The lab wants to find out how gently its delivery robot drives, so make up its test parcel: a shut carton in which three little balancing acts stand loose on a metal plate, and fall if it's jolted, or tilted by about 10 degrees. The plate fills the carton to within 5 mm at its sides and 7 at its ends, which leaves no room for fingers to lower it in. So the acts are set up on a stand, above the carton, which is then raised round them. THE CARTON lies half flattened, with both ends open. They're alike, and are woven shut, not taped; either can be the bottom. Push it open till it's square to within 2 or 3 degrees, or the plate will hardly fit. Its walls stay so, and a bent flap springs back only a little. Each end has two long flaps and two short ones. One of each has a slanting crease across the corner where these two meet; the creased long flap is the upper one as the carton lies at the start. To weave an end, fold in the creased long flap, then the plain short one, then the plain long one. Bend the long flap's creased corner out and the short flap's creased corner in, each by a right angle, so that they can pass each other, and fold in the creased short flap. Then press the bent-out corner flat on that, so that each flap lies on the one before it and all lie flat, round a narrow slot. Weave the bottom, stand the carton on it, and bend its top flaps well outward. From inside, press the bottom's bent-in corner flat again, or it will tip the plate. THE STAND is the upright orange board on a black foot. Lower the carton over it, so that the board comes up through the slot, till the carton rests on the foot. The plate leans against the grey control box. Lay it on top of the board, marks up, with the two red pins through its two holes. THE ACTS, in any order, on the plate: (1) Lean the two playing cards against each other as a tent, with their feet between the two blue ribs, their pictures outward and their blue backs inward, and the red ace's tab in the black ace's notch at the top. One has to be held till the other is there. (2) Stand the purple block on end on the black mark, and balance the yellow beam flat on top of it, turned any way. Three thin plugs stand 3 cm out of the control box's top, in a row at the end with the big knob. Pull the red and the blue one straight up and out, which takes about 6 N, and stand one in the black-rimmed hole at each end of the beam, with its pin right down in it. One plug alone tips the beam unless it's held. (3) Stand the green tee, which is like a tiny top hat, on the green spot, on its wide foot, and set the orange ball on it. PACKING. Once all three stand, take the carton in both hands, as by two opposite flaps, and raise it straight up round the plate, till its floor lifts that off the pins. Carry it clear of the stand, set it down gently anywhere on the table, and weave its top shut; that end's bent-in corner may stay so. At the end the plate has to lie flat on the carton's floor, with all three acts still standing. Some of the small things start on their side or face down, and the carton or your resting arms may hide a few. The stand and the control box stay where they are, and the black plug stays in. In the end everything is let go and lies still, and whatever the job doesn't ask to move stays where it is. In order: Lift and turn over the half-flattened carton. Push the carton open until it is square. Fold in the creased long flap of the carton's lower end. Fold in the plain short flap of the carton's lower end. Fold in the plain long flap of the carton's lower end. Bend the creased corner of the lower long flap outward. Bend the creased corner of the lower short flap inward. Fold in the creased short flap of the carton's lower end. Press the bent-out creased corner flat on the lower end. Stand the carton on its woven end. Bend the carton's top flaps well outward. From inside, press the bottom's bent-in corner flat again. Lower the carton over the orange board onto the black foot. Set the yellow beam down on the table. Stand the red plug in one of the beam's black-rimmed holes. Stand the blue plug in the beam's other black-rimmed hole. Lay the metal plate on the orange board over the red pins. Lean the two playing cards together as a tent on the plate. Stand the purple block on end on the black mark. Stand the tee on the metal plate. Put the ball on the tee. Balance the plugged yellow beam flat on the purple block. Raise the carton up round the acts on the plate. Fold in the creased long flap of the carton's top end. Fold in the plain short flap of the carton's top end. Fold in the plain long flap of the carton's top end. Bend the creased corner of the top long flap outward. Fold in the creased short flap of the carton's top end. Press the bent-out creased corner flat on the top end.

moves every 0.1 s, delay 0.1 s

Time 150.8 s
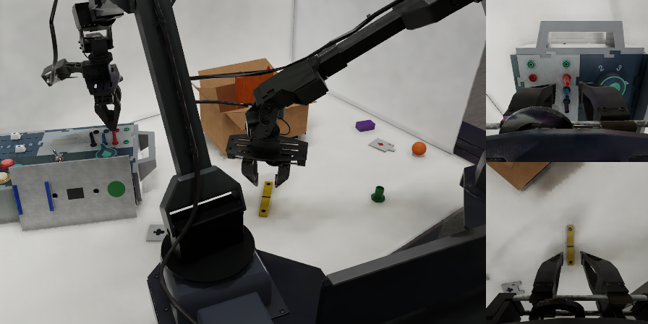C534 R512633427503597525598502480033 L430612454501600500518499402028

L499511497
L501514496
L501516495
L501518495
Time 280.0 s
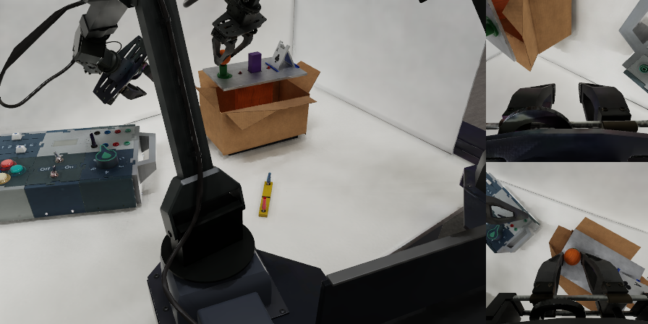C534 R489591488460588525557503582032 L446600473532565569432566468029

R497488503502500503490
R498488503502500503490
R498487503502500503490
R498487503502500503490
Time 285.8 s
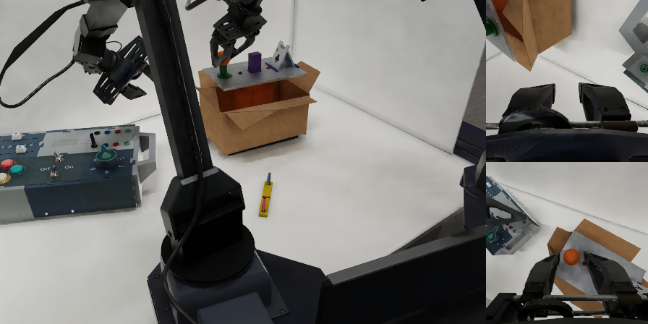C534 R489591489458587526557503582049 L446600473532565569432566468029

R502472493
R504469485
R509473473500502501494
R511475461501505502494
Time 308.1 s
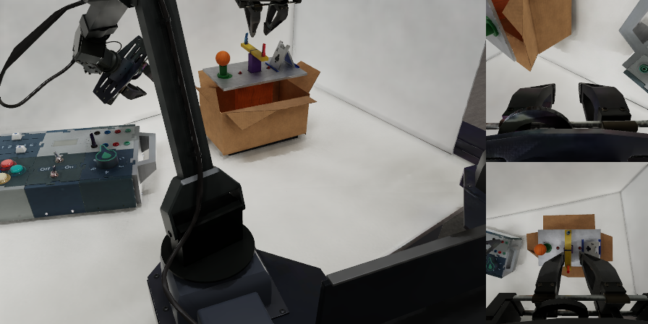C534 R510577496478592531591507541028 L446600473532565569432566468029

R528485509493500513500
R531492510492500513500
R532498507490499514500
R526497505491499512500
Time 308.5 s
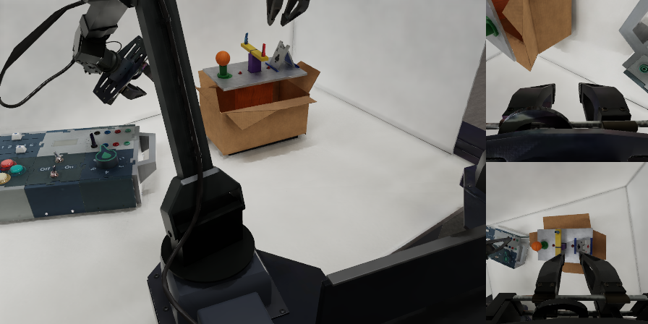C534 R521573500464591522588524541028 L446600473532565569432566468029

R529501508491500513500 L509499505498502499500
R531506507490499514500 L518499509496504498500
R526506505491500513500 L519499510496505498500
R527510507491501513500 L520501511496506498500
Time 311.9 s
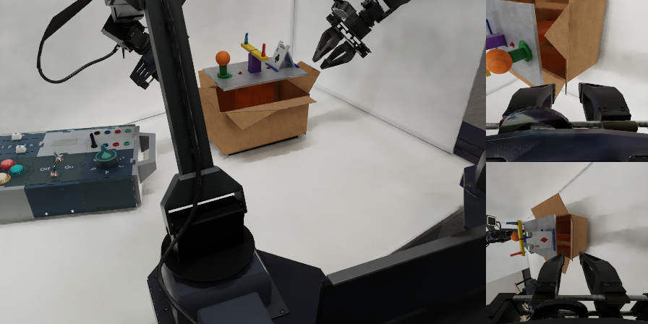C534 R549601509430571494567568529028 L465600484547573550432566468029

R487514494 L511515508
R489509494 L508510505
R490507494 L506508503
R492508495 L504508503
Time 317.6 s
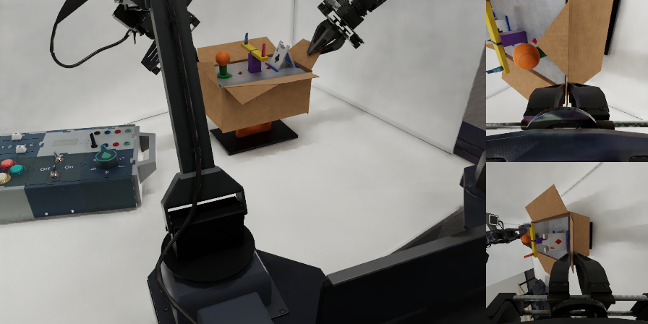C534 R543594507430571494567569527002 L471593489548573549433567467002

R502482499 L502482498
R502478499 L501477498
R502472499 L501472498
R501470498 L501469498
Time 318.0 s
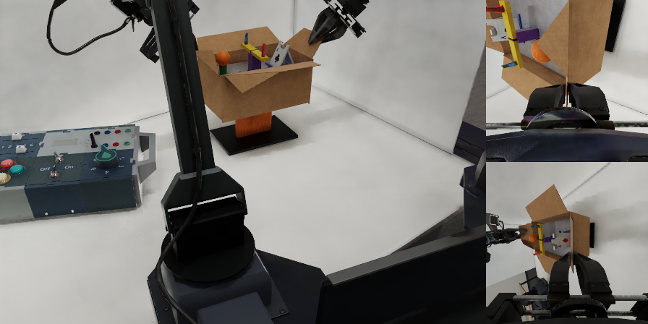C534 R543586507430571494567569527002 L471585489549572549433567467002

R501471498 L501471498
R501475498 L501474498
R500482498 L501481498
R500487497 L501486498
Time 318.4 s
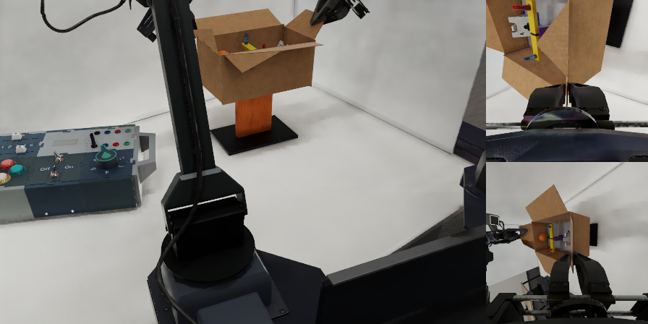C534 R543575507430571494567569527002 L471574489549572549433567468002

R500495498 L501494498
R500500498 L501499498
R500504498 L500503498
R500505498 L499503498
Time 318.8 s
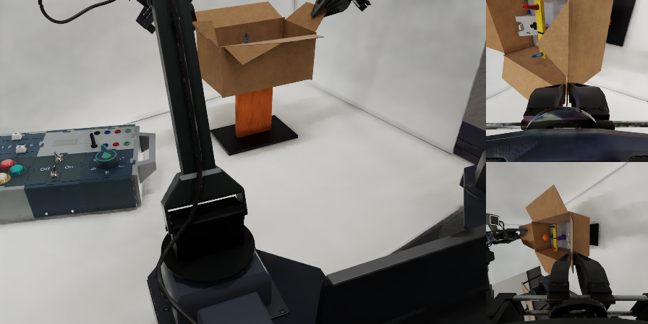C534 R543571507430571494567569527002 L471571489549572549433567468002

R500505498 L500503498
R500505498 L500504499
R500504499 L500504499
R500504499 L500503500
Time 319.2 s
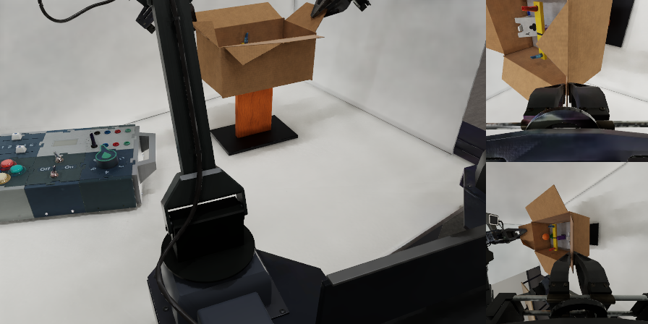C534 R543572507430571494568568527002 L472571488549573548433566468002

R499503499
R500502499
R500502499
R500502499
R500503499
R500502499
R500502500
R500502499
R500502500
R500502500
R500502500
R499500499 L499499500
R499498499501500501498 L498497500501500500499
R499495499 L498495500
R499492499 L498493499
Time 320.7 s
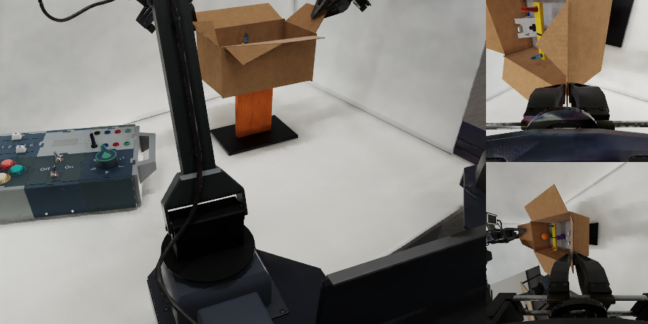C534 R543572507431572494568568527002 L472571488549573548432566468002

R499489498 L499491499
R499486499 L499490499
R498483500 L498489500
R498482500 L498489500
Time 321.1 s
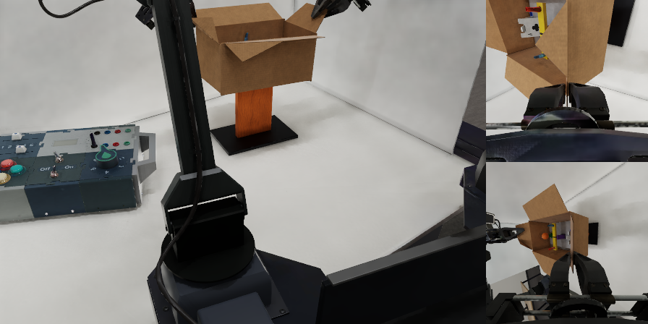C534 R543571507431572493568568527002 L472568488549573548432566468002

R498482500 L498490500
R498483499 L498490500
R498481500 L498488500
R499479500 L498487499
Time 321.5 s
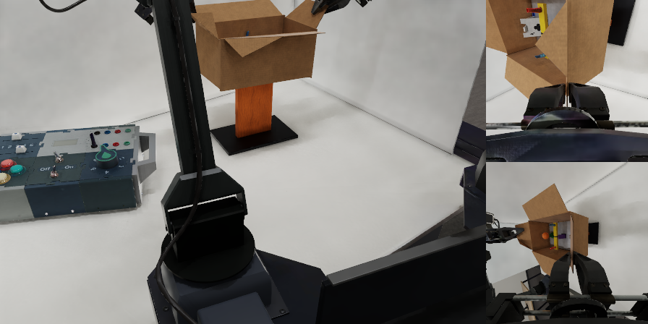C534 R543569506431572493568568527002 L472566488549573547432566468002

R499475499 L499484499
R499472499502501502498 L499481498
R503474490502501502498 L502482489
R505476481503501502498 L505485480502499501499
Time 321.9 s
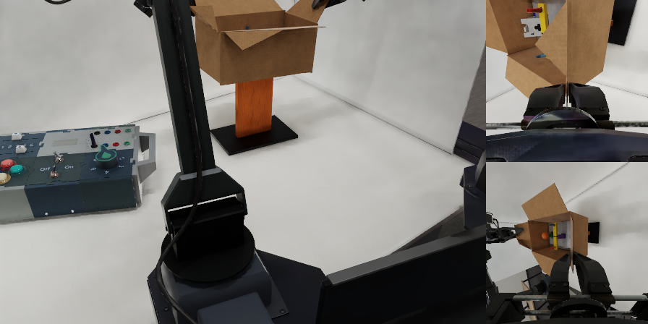C534 R543566506432572493569568527002 L472563488549573547432566468002

R510480470503501502498 L509487469
R512486464 L512490463
R513489462 L513492460
R514491461 L514495458
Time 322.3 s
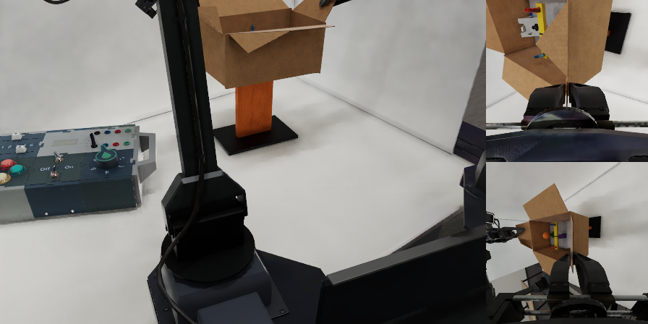C534 R547563496432573494569567528002 L475561478548574547432565468002

R510492473 L509495471
R509493473 L509496471
R511496468 L511499466
R508494474501500503498 L508498472
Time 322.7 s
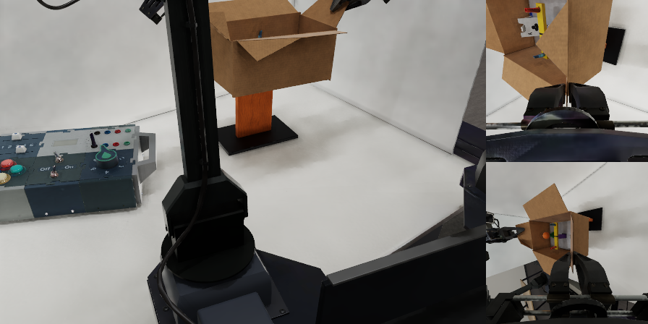C534 R551563485432573494569567528002 L479561467548574548431565468002

R509495473 L509498470
R510497468 L510501466
R508497475 L507501473
R508496474 L508501472
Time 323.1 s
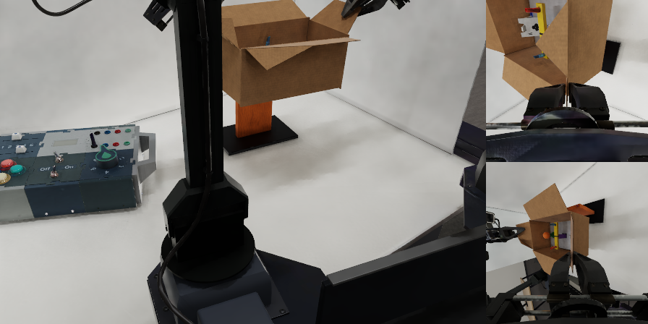C534 R554562475431572494568568529002 L483560457548574548431565468002

R509498469 L510503466
R507497476 L507502473
R507502474 L508507472
R509508470 L509513468
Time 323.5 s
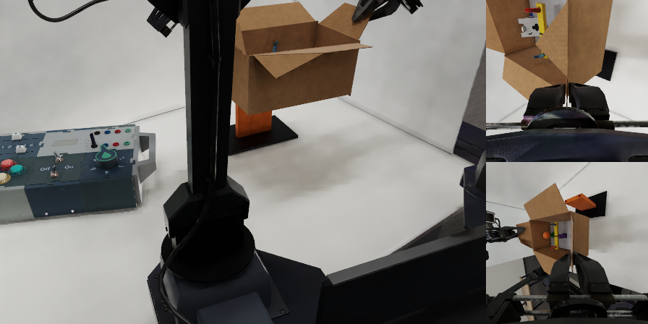C534 R558562465430571494567568530002 L486560447547573549431565469002

R507506477 L507511475
R506514482 L506520479
R506525482 L506529480
R504520487 L504524484
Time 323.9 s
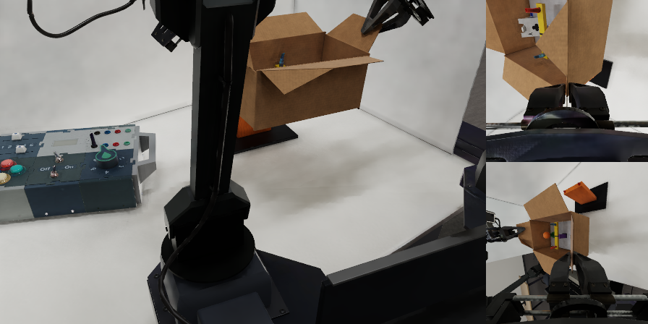C534 R561568456430571494567568530002 L490566438547573549431565469002

R502524490 L503529488
R502531491 L502536489
R501525494 L501530491
R501527494 L502531491
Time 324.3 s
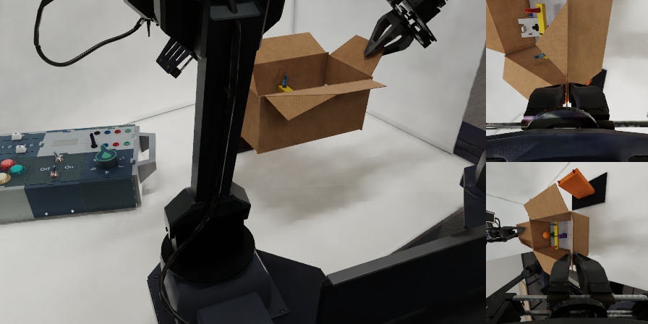C534 R562576452430571495567568530002 L491574434547573549431565470002

R502532492 L503536490
R501525494 L502530492
R501527494 L502532492499498498499
R502534494 L502538492499498497499
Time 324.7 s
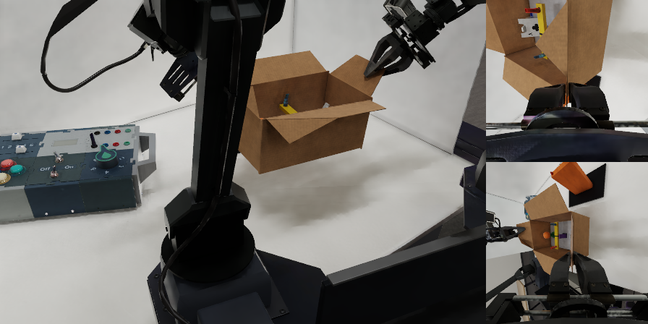C534 R563585450430571495567568531002 L492583432547573550430565470002

R501528495 L502533493498498497499
R500529496497501499498 L502533493497498497499
R501533496 L501537494498499497499
R500535496497501500498 L501539495498499498499
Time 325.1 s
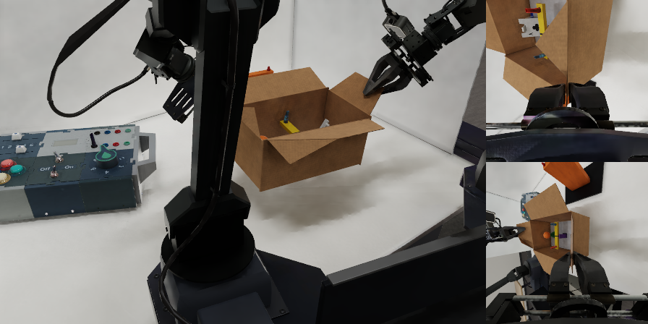C534 R564595448430571495566568531002 L492592430547572551431566471002

R500532497 L501536495497498498499
R500521499497501500498 L501524495497498498499
R501517499497501499498 L502520496497498497499
R501517499 L502520496498498497499
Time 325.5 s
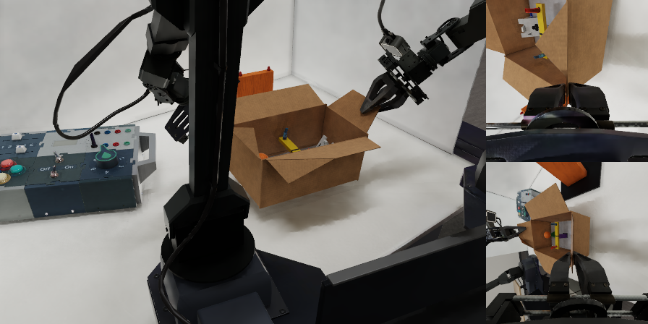C534 R563604448429571495566568531002 L492602430547572551430566471002

R501516499 L502518496498499497499
R501514499497501500498 L502516496497499497499
R501511499 L502514496497499497499
R502511499 L502514495497499498499
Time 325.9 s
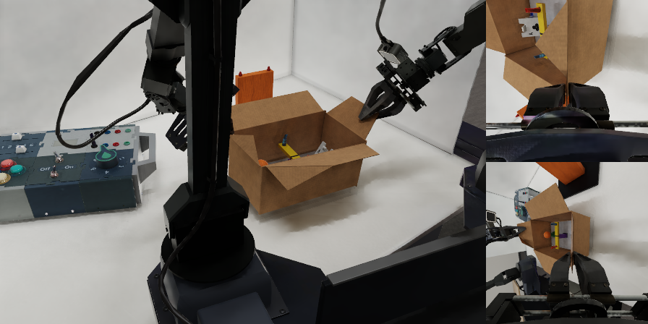C534 R563607448429571495566568531002 L492605430547572551431566471002

R502511499 L502514495498498498499
R502511499 L503513495498498497499
R502511499498502499498 L503513495497499497499
R502511498497502499498 L502513495497499497499
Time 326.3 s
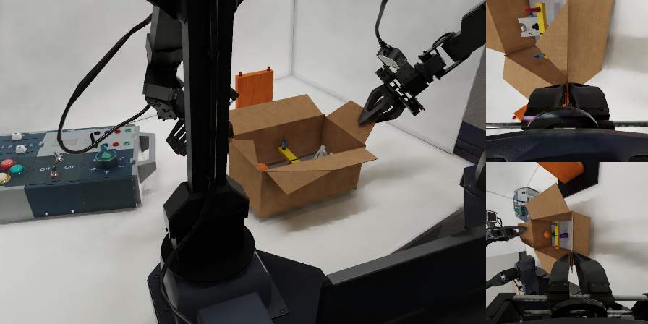C534 R563610448429570495566569531002 L492608430547572551431566471002

R502511499 L502514495497499498499
R501511499 L502514494497499498499
R501508499 L502512494497499498499
R502507498 L503509493497499498499
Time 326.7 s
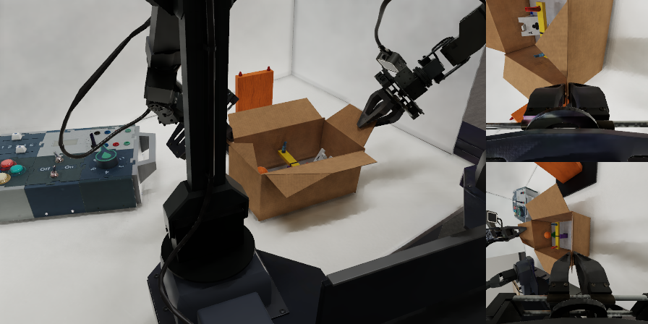C534 R563611448429570495566569531002 L492610430547572551431566471002

R503506498 L504507493498499498499
R503507498 L504507493497499498499
R503507498 L504507493497500498499
R503506498 L504507493497500498499
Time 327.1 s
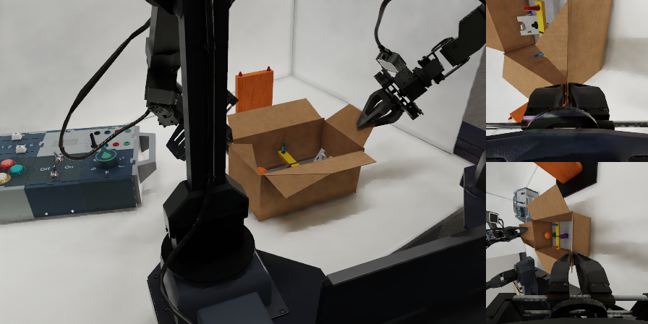C534 R563611448429570495565569530002 L492610430547572552431566470002

R503506498 L503506494498500498499
R503505498 L503505495
R503504498 L503504496
R503504498 L503503497
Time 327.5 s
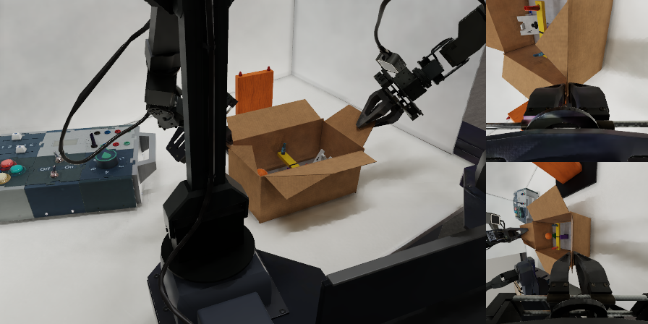C534 R563612448428570495566570529002 L492611430547572552432567469002

R502504498 L503503497
R502504498 L502503497
R502504498 L502502498
R502504498 L502502498
R502504498 L502502498
R502504498 L502502498
R502504498 L502502498
R502504498 L502502498
R502504498 L502502498
R502504498 L502502498
R502504498 L502502498
R502504498499500499522 L502502498499501500523
R502504498499500499522 L502502498499501500523
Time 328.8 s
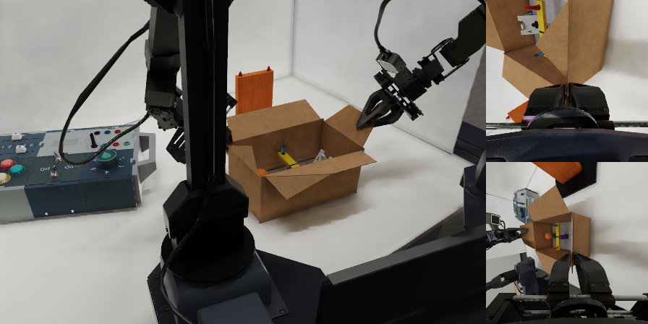C534 R563612448429570495566569529005 L492611430547572551433567468005

R508490501500499499515 L495489495500501500515
R513474506 L486476493
R511455509 L484458495
R505442510503501502500 L485445500502499503500
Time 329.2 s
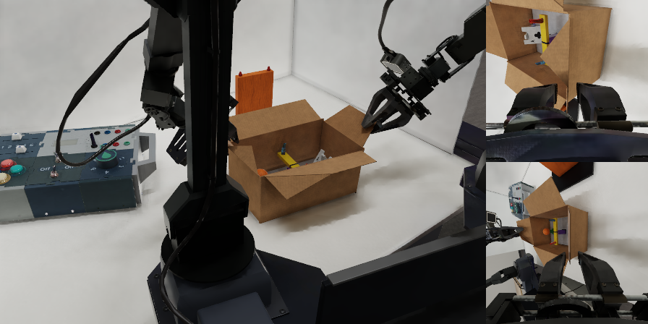C534 R568608447431572492568568528023 L492607425550572547434568467024

R501454503507500494500 L490451501504506509484
R501470496510500487500 L492462499505512514484
R500485491512498483500 L493476497504514517492
R500492492513498482500 L494483497504515517500
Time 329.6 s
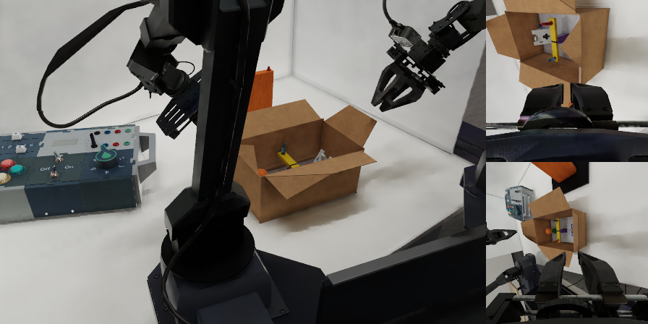C534 R570598445440580496576558529023 L490596423548576543426562474006

R501497492514499482500 L494487497504516517500
R500500492515499483500 L493489497505516517500
R499504489518499486484 L494489497505516517500
R499507486521499489484 L494489498505516517500
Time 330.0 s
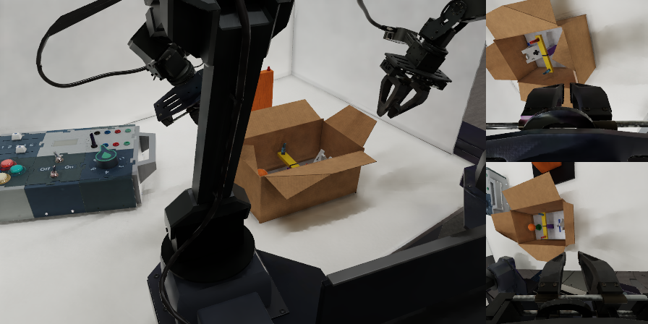C534 R571600440462592507588534534019 L490594419541584535412547491006

R500513481523498495492 L495489499505517517500
R500517478524497500500 L494489498505517517500
R499519479524497504500 L495489498505516517500
R498520479524496505500 L495488499505516516500
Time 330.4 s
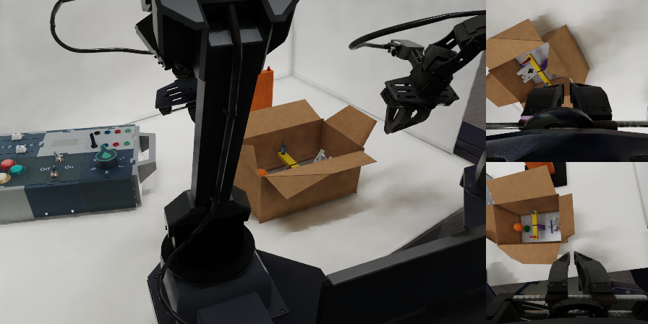C534 R573606432469590532591519537005 L490594415532591528405530511006

R496526484524496503500 L495489499505516516500
R493531488523495502500 L495489499505515516500
R493522494516496501500 L496489503505510511500
R492524497515496499500 L496490502504510510500
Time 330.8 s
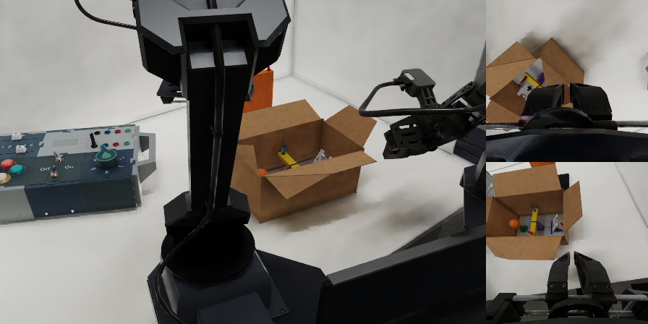C534 R572617425465578552590512543005 L490593412521595525405513530006

R491530499515499499500 L495490501504511512500
R492526497513498499500 L497490502504510510500
R484512493507498501500 L498491505504506506500
R478501491503499502500 L497492506503502503500
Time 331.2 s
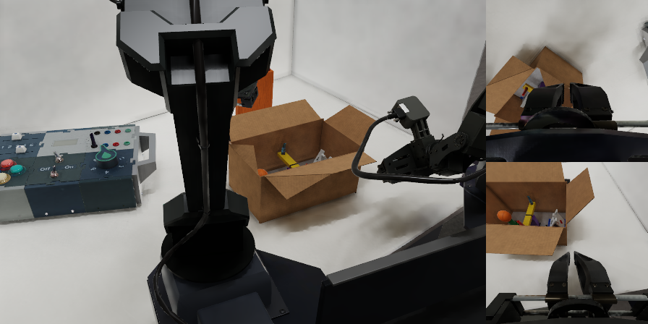C534 R570627425466569563589502546005 L490592410513596524409502542006

R474497489 L497493507503500501500
R474497489 L498492507503500500500
R481484493 L498492507503499500500
R489471497 L499493507503499500500
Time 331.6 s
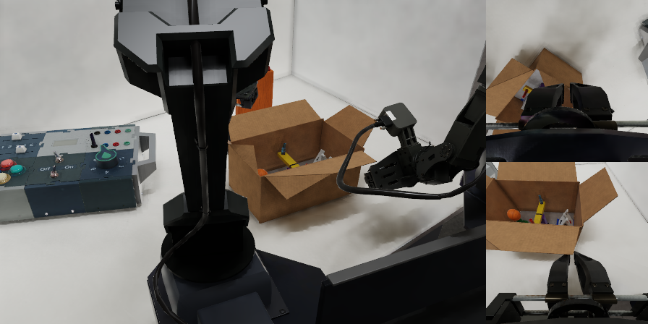C534 R563627421465568564588500547005 L490592410512596524410501543006

R492462500499502503500 L499495505
R491460501499502504500 L499497503
R482464504498502504500 L499498502
R475469507497502503500
